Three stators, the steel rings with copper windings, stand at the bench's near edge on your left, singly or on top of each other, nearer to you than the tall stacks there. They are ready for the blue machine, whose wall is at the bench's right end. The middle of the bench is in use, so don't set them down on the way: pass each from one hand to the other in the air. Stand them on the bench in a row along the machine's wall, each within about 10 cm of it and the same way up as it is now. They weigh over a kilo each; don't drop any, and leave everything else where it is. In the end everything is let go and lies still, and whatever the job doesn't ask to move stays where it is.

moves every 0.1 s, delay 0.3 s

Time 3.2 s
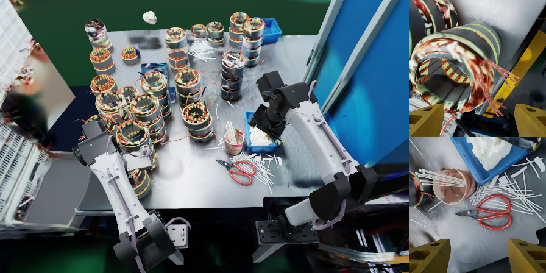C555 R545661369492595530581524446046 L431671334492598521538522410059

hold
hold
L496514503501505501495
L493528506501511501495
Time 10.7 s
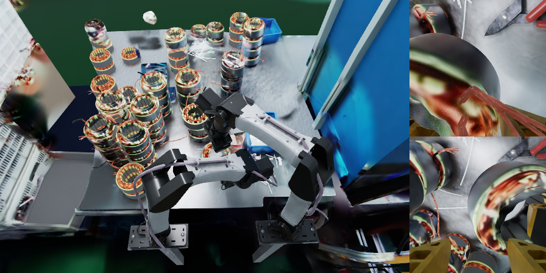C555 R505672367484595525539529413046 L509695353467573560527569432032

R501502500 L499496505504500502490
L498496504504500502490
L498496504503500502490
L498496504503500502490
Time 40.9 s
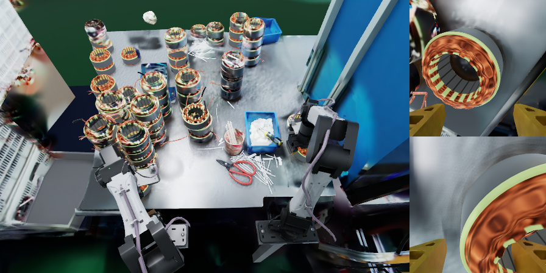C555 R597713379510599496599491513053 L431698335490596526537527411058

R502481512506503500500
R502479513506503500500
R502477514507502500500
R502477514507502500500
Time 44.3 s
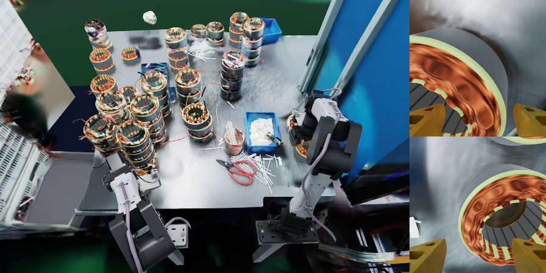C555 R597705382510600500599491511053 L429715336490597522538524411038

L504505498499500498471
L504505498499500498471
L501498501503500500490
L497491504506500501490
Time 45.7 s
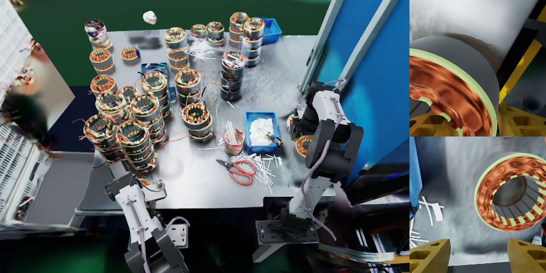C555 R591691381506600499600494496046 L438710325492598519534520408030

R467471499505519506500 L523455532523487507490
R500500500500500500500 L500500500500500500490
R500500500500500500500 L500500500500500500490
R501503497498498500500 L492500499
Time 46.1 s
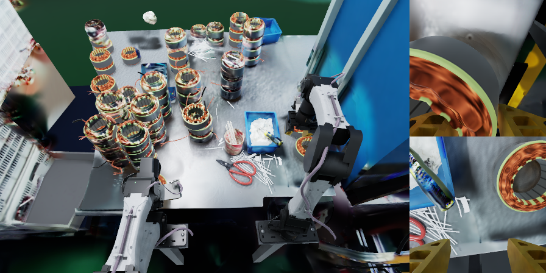C555 R582682380501600501598500479046 L450709328491597523522524406030

R498503498 L498496501501504503490
R498503500 L494493500502503502490
R498503500 L487489502504502503490
R498503500 L488489502504502503490
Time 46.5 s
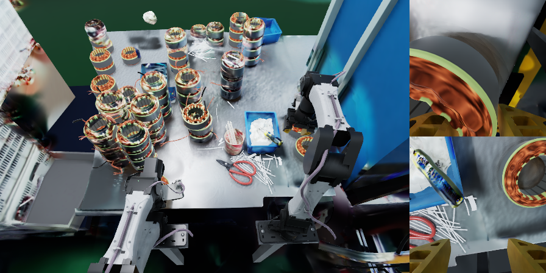C555 R582681380500600502598501479046 L451712327494598520524521405029

R498503500 L490489503504502505490
R498503500 L493489503505503505490
R499503500 L493488504505502504490
R500503500 L493489504505501504490
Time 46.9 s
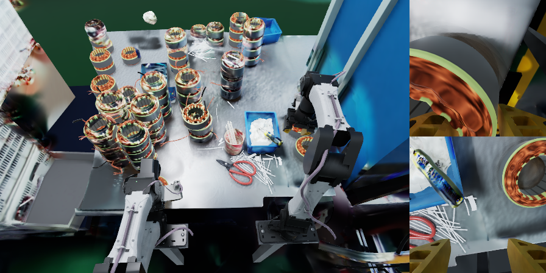C555 R582681380500600502598501479046 L450712327495598520524520405029

R500503500 L493489503504500504490
R500503500 L493489503504500504490
R500503500 L493489503504500504490
R500502499 L493489503504500504490
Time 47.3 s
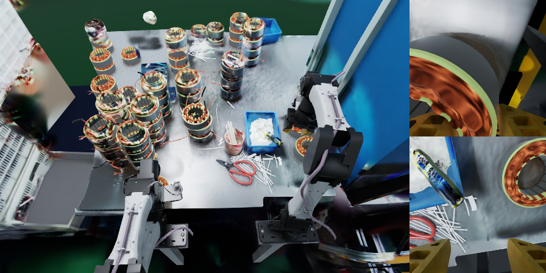C555 R582681380500600502598501479046 L450712327495598521522521405029

L493489503504499504490
L493489503504499504490
R491500498500503501500 L493484511506499505490
R482498497501507502500 L494479519508499505490
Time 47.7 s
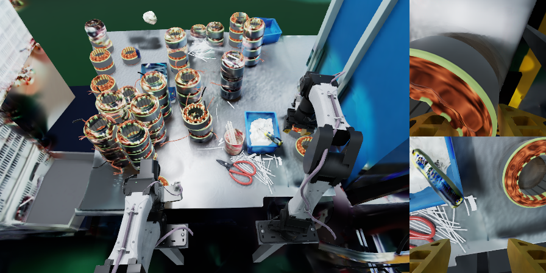C555 R582681380500600502598501479046 L450712327495598521522521405029

R472496495501511503500 L495472526509498506490
R467495492501514504500 L496464535513497506490
R466493490502516505500 L502451542517496506490
R465489489504518505500 L507437549522496506490
R476489491504515505500 L505439547523495505490
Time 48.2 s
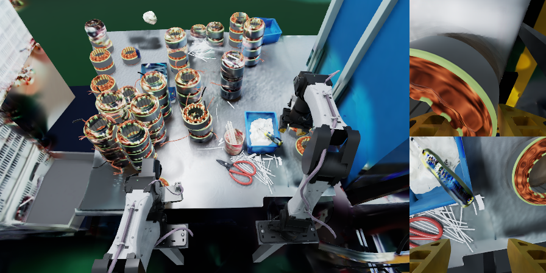C555 R575682381499600501596501474046 L450714326494599515520516403029

R476490491503515505500 L509439543524493505490
R473492491503515505500 L512440538523492506490
R467491490503516505500 L522444537524492506490
R465489491504518506500 L528447540529490505490
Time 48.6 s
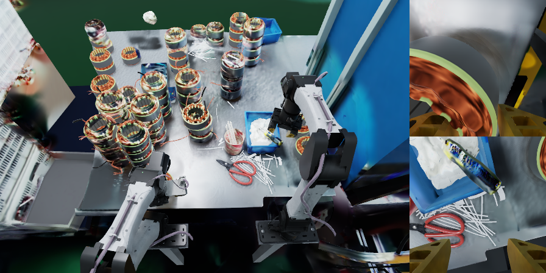C555 R567680379496600503592505461046 L454707332491597521518522404029

R466489492504519506500 L532451539531487505490
R466490492504519506500 L533454539533485504490
R466491491504519507500 L535453541535484503490
R467490491504520507500 L537452544537484502490
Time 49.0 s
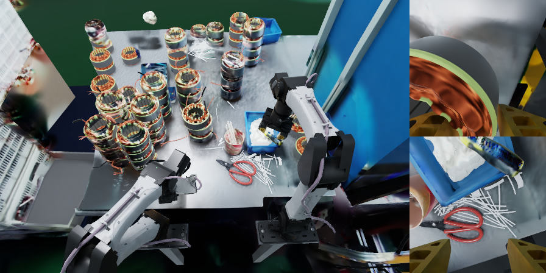C555 R556678377494600505586508450046 L464703332486596525512527405029

R468490490503520507500 L540450546539485501490
R468490491503520506500 L542450546540486501490
R468490491503520506500 L543450545540488500490
R468490492504520506500 L545451544540489500490
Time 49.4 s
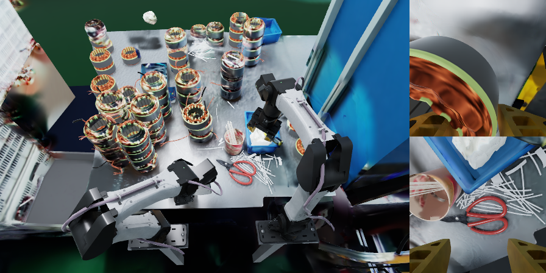C555 R544677376490599509578513438046 L476703334476591534515537408029

R470488493504520506500 L545451546539491500490
R482489495504516505500 L533452543535494498490
R483488496504516504500 L532452543534496499490
R479487497505516504500 L533453545532498500490
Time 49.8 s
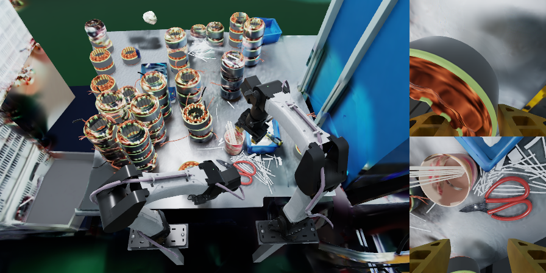C555 R532676374487599511567517428046 L489703337469585543520550416029

R472485497506517505500 L541455548531499500490
R470484498507518506500 L542454548530501499490
R471484500507518506500 L540453547529501499490
R471487498506516505500 L529452542528502500490
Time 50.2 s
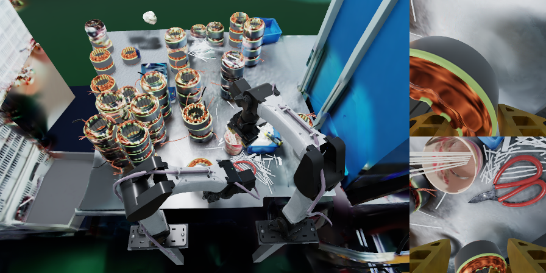C555 R525675371486598513557518420046 L497703341465581547523555420029

R473490497505514504500 L518452537528502500490
R481493499504511503500 L510451534527503500490
R485497500503508501500 L508451533527503500490
R487499501503506501500 L508451533526503501490
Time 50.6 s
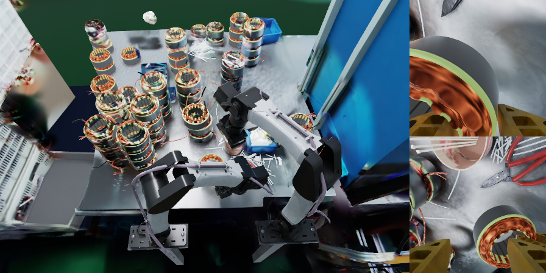C555 R514673368484597518547524415046 L505704344465581548525557422029

R486499501503504501500 L508451533526503501490
R488499501503504501500 L508453532526503501490
R491498502503503501500 L507458530525503501490
R491498502503503501500 L502465526522503502490
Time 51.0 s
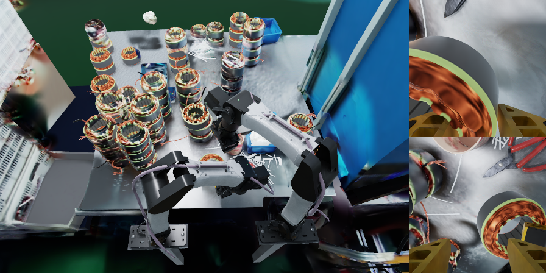C555 R510674367484597519543524413046 L505702345465580549525559423029

R492498502503502500500 L497471522519502503490
R491499501502502500500 L496475519516502504490
R491498501502502501500 L496477517515502503490
R493497503503502501500 L497481515513501503490
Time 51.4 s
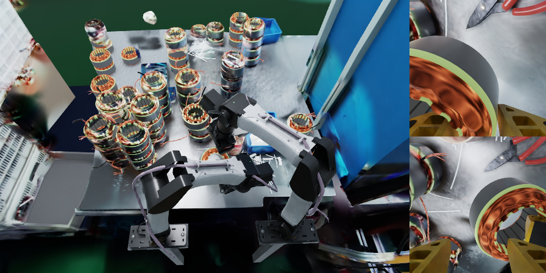C555 R507675365485597520542524413046 L508698348467576557525565428029

R495495504503502501500 L498484513511501502490
R497495505503502501500 L498489511509501503490
R498495505503502501500 L498492509507501502490
R498495505503502501500 L499493507506501502490
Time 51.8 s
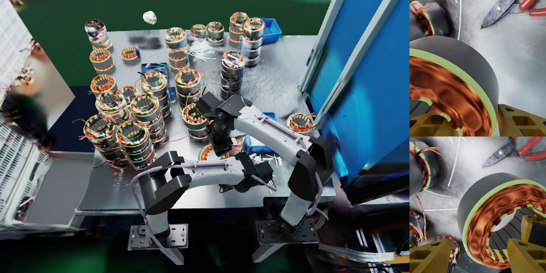C555 R505675364485597519542524412046 L507694351467571562524570432029

R498496505503501501500 L499494506505501502490
R498496504 L499495506505501502490
R499497502 L499495505504501502490
R500498501 L499495505504501502490
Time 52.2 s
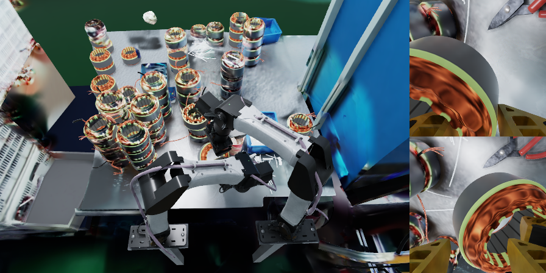C555 R505675365485597521541525412046 L507693351467570563524571434029

L499495505504501502490
L499495505505501502490
L499495505505501502490
L499495505504500502490
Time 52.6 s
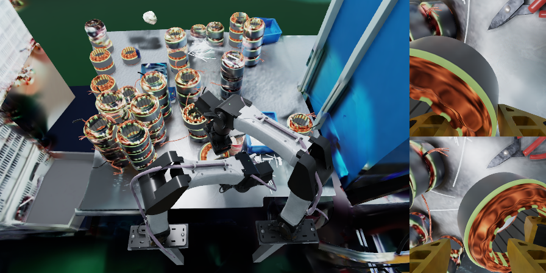C555 R505674366485596522540526412046 L507693351467570563523571433029

L498495505504500502490
L499495505505500501490
R499501495501501502500 L499495505505501501490
R497502490502502504500 L499495505504500502490
R499510490501502503500 L498495505504500502490
R503515492 L498495505504500502490
R504518497499502499500 L498495505504501502490
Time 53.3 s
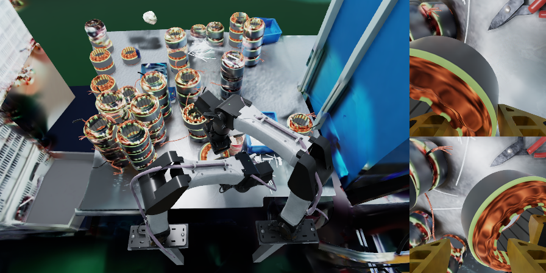C555 R503674366482595524539530413046 L508693351467570563523571434029

R505515496 L499495504504501502490
R505514497 L499495504504501502490
R505514498 L498495505504500502490
R504515498 L498495505504500502490
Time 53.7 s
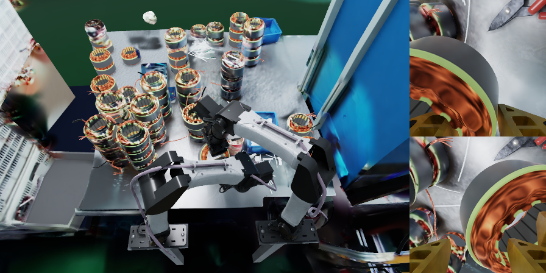C555 R502677366480595526537532413046 L508693351467570563523571434029

R505517498498501498500 L499495505504501502490
R505517498497501497500 L499495504504501502490
R506517498497501497500 L499495504504501502490
R505516499497501497500 L498495505504500502490
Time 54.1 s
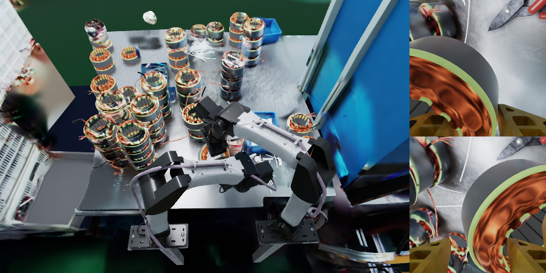C555 R501678367479594527537534413046 L508693351467570563523571434029

R506516498497501496500 L498495505504500502490
R506516498496500496500 L499495504504500502490
R506516498496501496500 L499495504504501502490
R505515498497500496500 L499495505505500502490
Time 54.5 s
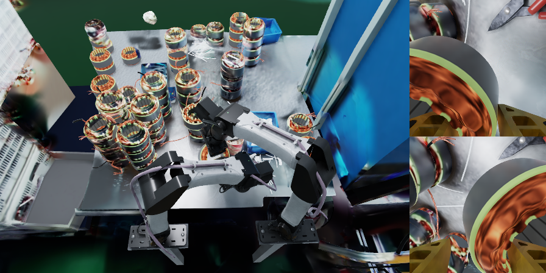C555 R500679367479594527537534413046 L508693351467570563523571434029

R505514497497500497500 L499495505505500501490
R506513497497500497500 L499495505505500501490
R505512497497500497500 L499495505505500501490
R503508498 L499495505505500501490
R503505499499500499460 L499495505505500501490
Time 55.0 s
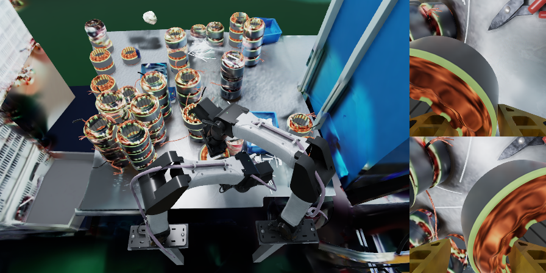C555 R501680367480594526537532413046 L507693351467570563523571433029

R502502499499500499460 L499495505505500502490
R502500498499501500468 L499495505505500501490
R501500498499501501468 L499495506505500502490
R501500498499501501468 L498495506505500502490
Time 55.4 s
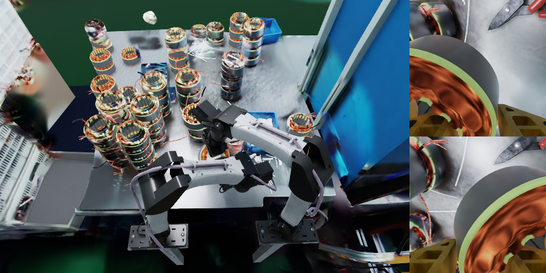C555 R501683367482595526538531413032 L508693351467570563523571433030

R501500498 L499494506505500502490
R501500498 L499494506505500502490
L499494506505501502490
L499494506505501502490
L499494506505501502490
L498493506506501502490
L498493507506501502490
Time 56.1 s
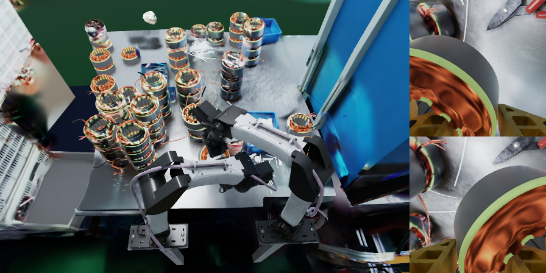C555 R501683367482595525538531413032 L508694351467571562524570433030

R500498500 L498493507506501502490
R500498500 L498493507506501502490
R500498500 L498493506506501502490
R498489502502500503490 L497500502502500503516
R496481503504500505490 L497506499499500503516
R494473505506500507490 L497512495495499502513
R488463504509498509470 L494526488487498502500
R487464502509496508470 L496522481486498502500
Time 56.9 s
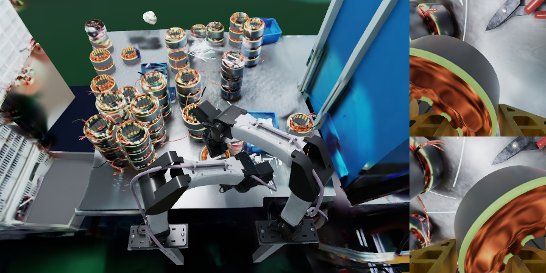C555 R503683367483595525536530412031 L509692352468568566522573435043

R488464502508496508470 L499515475486498502500
R496465502508494507490 L499507466487498502514
R504466502509491506472 L499502461488498501514
R514467502509488504473 L487504460488497499508
